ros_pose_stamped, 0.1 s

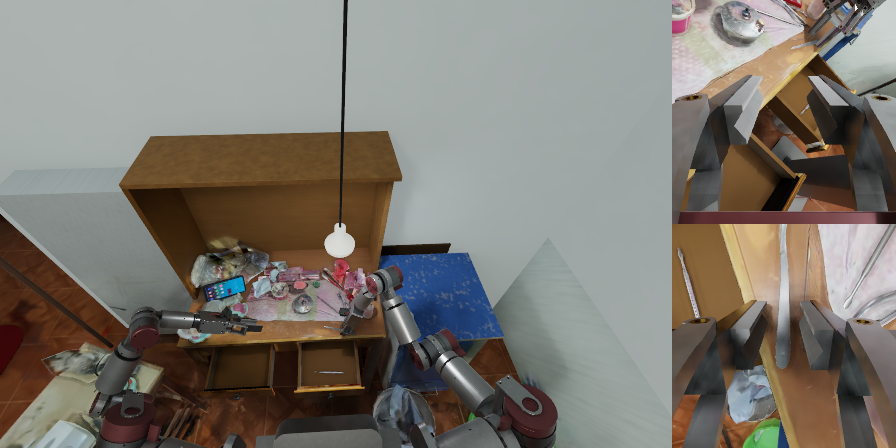R 443 -74 27, 5 24 -97, 96 -28 -2, 26. L 408 245 160, 18 -76 -62, -70 -55 46, 35. Camera -90 -4 1200, 68 -4 -73, -5 -100 1
right_pose: {position: {x: 0.4428, y: -0.0745, z: 0.0271}, orientation: {x: -0.794, y: -0.596, z: -0.092, w: 0.079}}
right_gripper: {position: 0.0255}
left_pose: {position: {x: 0.4081, y: 0.2449, z: 0.1602}, orientation: {x: 0.845, y: -0.309, z: 0.242, w: 0.362}}
left_gripper: {position: 0.0354}

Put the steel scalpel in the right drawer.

right_pose: {position: {x: 0.4423, y: -0.0728, z: 0.0264}, orientation: {x: -0.794, y: -0.596, z: -0.093, w: 0.078}}
right_gripper: {position: 0.0262}
left_pose: {position: {x: 0.4081, y: 0.2448, z: 0.1603}, orientation: {x: 0.845, y: -0.309, z: 0.242, w: 0.362}}
left_gripper: {position: 0.0365}
